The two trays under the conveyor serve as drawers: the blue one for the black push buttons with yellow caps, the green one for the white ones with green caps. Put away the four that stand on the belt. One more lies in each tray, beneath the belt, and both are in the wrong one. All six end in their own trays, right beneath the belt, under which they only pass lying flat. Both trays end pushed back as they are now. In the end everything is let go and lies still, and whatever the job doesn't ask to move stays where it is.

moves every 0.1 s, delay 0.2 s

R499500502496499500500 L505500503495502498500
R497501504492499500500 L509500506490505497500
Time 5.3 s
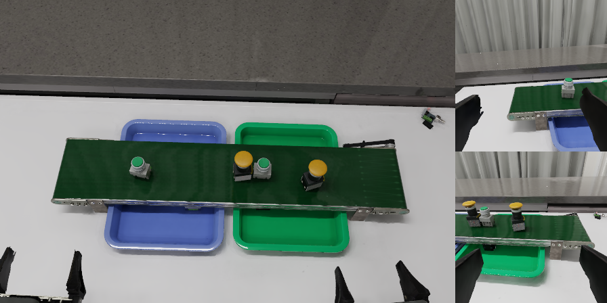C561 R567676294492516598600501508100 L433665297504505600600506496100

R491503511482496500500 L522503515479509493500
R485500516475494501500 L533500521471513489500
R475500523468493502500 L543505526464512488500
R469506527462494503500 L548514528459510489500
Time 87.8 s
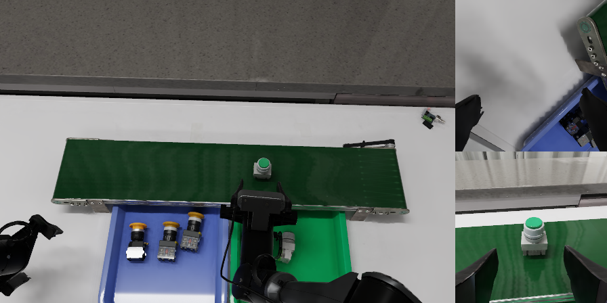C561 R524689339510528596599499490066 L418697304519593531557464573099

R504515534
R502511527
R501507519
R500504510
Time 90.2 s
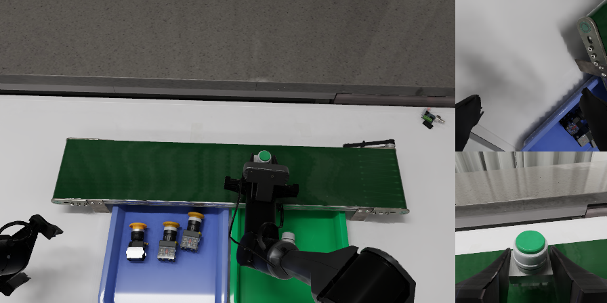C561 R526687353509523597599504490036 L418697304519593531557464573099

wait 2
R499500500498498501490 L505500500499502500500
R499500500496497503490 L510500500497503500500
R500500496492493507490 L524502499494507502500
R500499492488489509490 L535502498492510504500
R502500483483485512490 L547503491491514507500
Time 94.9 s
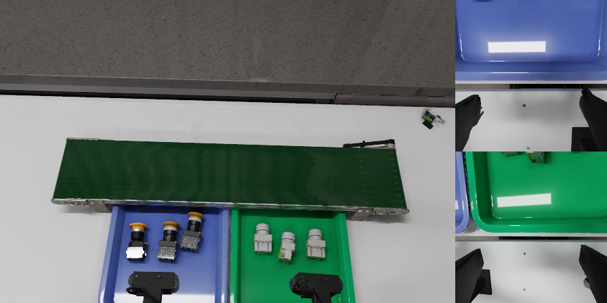C561 R536696272485595527599517496099 L476702272499598521600501498099

R504503499
R502501499
hold
hold
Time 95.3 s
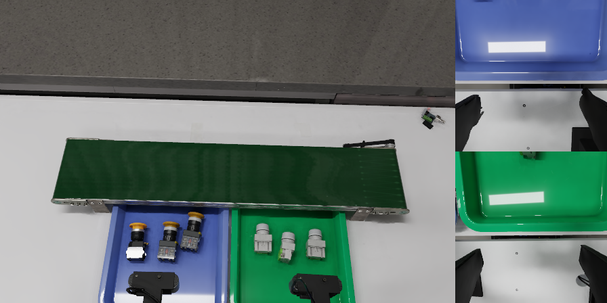C561 R538698272490596525599511497099 L476702272499598521600501498099

hold
hold
R500506497498500502500 L500505497498500498500
R501513494497500504500 L501510495496501496500
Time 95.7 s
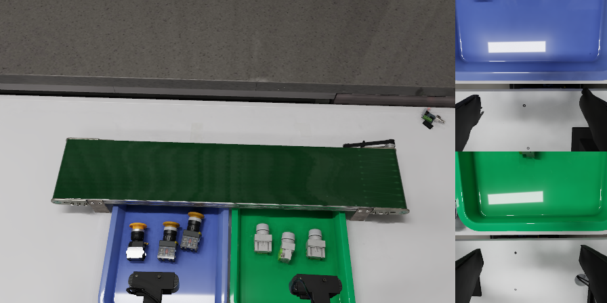C561 R538698271490596525599511497099 L476702272499598521600501498099

R502529490492500499500 L501521491493501496500
R501541488488499495500 L500530488490500497500
R499537494489500491500 L499529492491499500500
R498529499491501490500 L500523497493499502500
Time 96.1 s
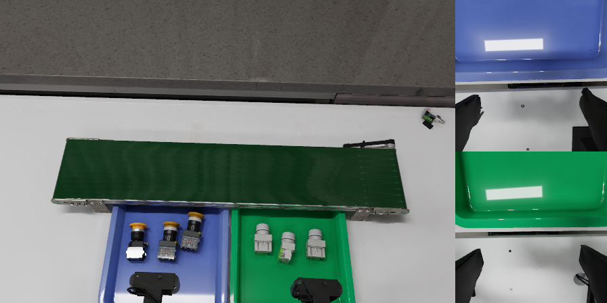C561 R540704269492598519600509496099 L476705272501599517600499496099

R498515511495503493500 L499513508496498502500
R496504520498505499500 L499507516498497501500
R495498533500506502500 L501501529499496499500
R497497541500506502500 L502499538500496498500
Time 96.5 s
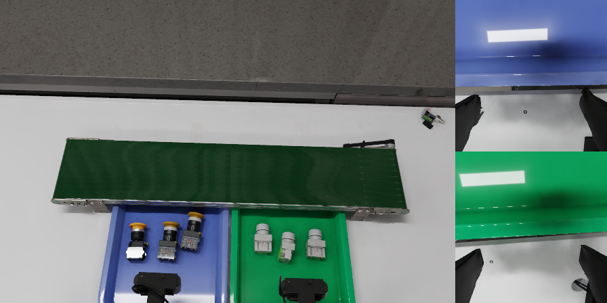C561 R541714269505600508600495495099 L475712272497599511600503496099

R497496551501504503500 L501499547501498498500
R497495557503502503500 L500498552
R497494558504499504500 L499498554502501497500
R497494558505497504500 L498497554502503497500
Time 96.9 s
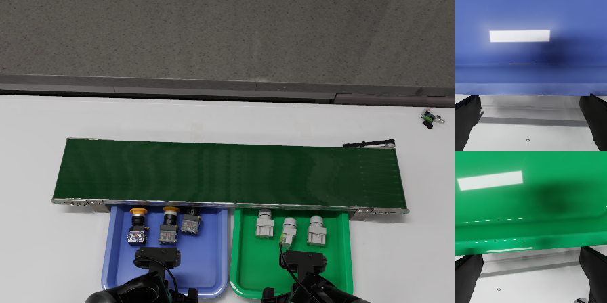C561 R542714282506600506599495489099 L474713285496599510600505499099

R497493551505495504500 L495497546502503497500
R496493545506495504500 L493496540503502496500
R495492533506496504500 L494496528503501496500
R495492525506497504500 L497496521503500496500
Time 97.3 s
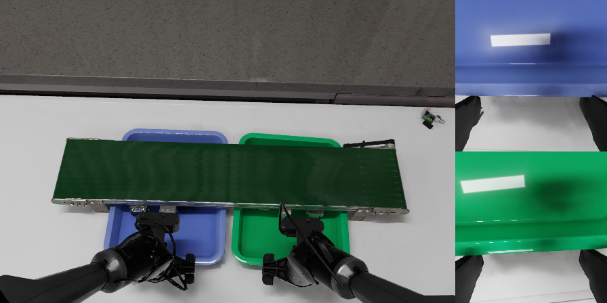C561 R543715298505600507600495492099 L472713301495599510600505496099

R494491517505498503500 L502495512503499496500
R494491513505499503500 L504495508503498496500
R494490511505500504500 L506495506503498496500
R495490509505500504500 L506495506503498496500
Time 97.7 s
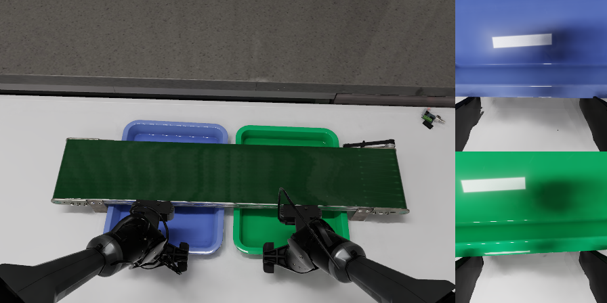C561 R543715303504600508600496496099 L469714305495599510600506494099

R494490509505500504500 L506494505503498496500
R494490509505500504500 L506494505503498496500
R494490508504501503500 L506495505503498496500
R495492507504501503500 L505495504502499497500
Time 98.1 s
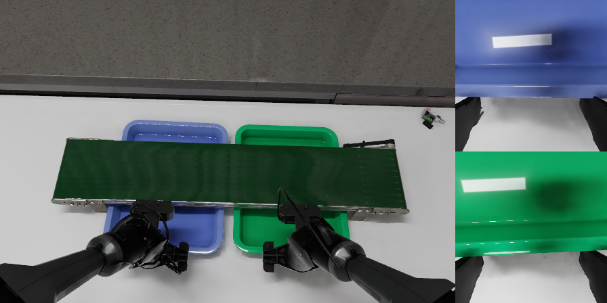C561 R543715303504600508600496496099 L469714305495599510600505494099

R497495504 L504496503502499497500
R499497501 L502497502
L501498501
hold
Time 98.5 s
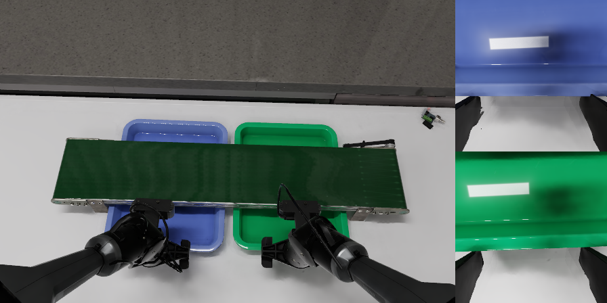C561 R542713305502599512600499496099 L470713306498599511600503496099

hold
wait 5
R500501495499500498500 L501500495500500502500
R500500491499500497500 L502500491500500504500
R499492479501500494500 L504492480502499506500
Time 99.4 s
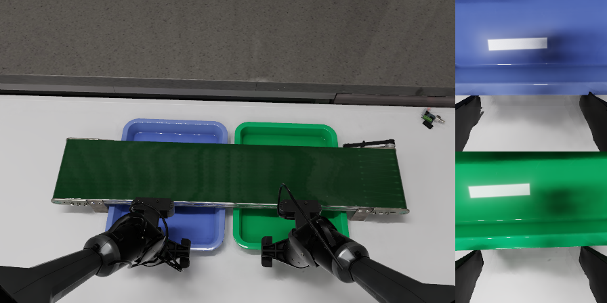C561 R542713306501599512600499496099 L471712307499599512600502496099

R499485468503499491500 L505484469505500508500
R500473465508498494500 L503472466509500505500
R503465467512498498500 L499466467512500502500
R505470478511498500500 L496471478510500499500
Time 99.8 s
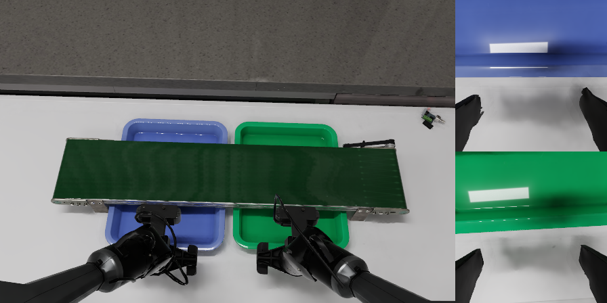C561 R539708301504598517600497494099 L475708302497598518600503497099

R505479487508498501500 L494479487507500499500
R506492494504498498500 L493492493503500501500
R506499496501498497500 L493500496501501504500
R505503497500498495500 L493504497500501505500
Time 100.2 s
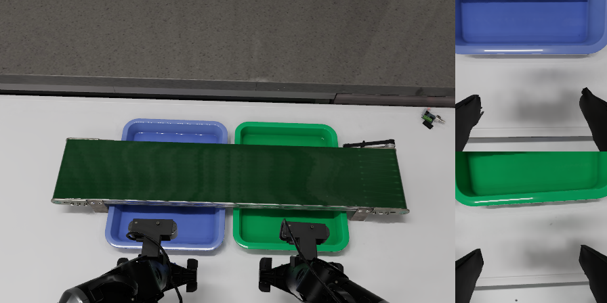C561 R539698294500596529600502493099 L476697296503596529600498497099

R505504498499497495500 L493505498500501505500
R505504499499497495500 L493505498500501505500
R505504499499497495500 L493505498500501505500
R504504499499498496500 L494504498499501504500
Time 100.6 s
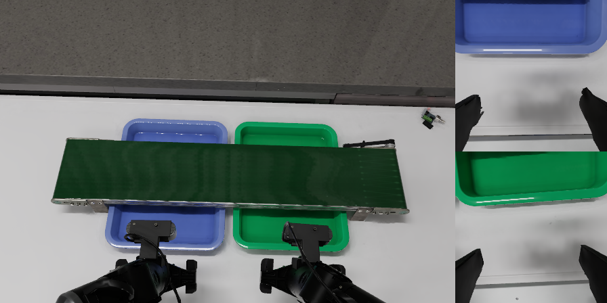C561 R539697294499595530600503493099 L476697295503595530600498498099

R503504499499498497500 L496503499
R502503499 L498503499
R501502499 L499503500
L499502500
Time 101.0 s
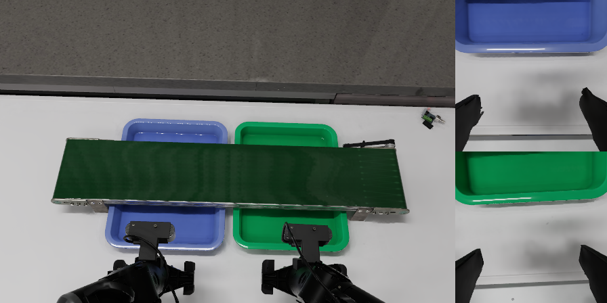C561 R540698293501595530600500495099 L474697295501595530600500497099

hold
hold
hold
hold
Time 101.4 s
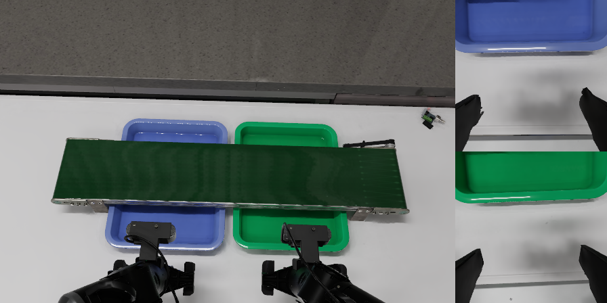C561 R540698293502596529600499496099 L474698295500595530600501496099

hold
hold
hold
hold
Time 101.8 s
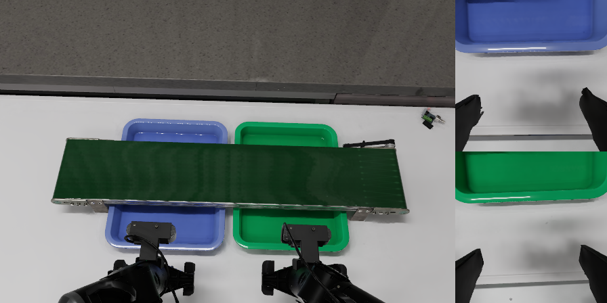C561 R540698293502596529600499496099 L474698295500595530600502496099

hold
hold
hold
hold
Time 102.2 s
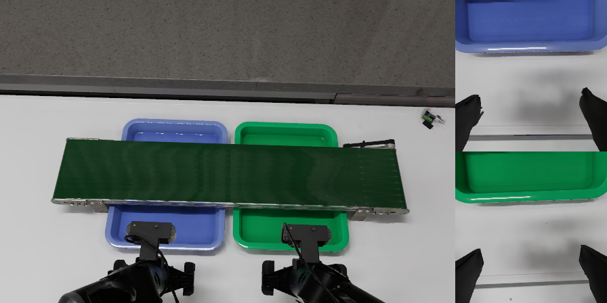C561 R540698293502596529600499496099 L474698295500595530600502496099

hold
hold
hold
hold
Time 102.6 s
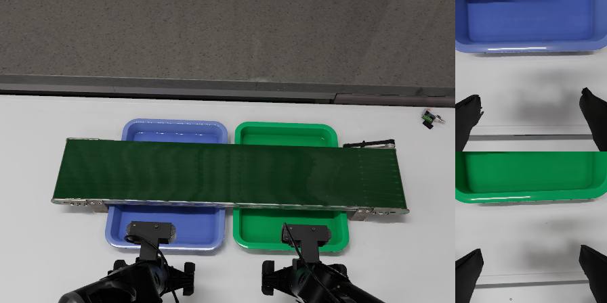C561 R540698293502596529600499496099 L474698295500595530600502496099

done
